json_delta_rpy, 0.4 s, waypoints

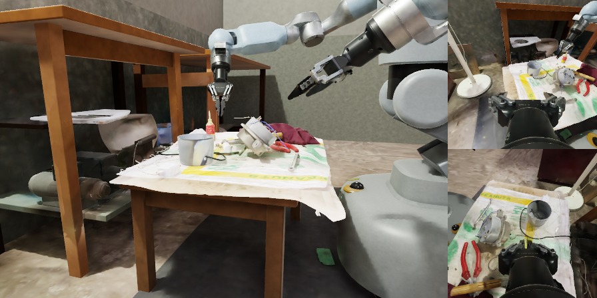R 575 -9 132, -14 49 -86, 96 29 1, 7. L 291 324 204, 77 -23 -59, -27 -96 3, 104. Camera 237 983 230, 31 -93 -20, -95 -31 -1

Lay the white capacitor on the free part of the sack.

{"right": {"position": {"x": -10.5, "y": -55.2, "z": -52.6}, "rotation": {"roll": 1.1, "pitch": -5.4, "yaw": 5.5}, "grip": 0.39}}
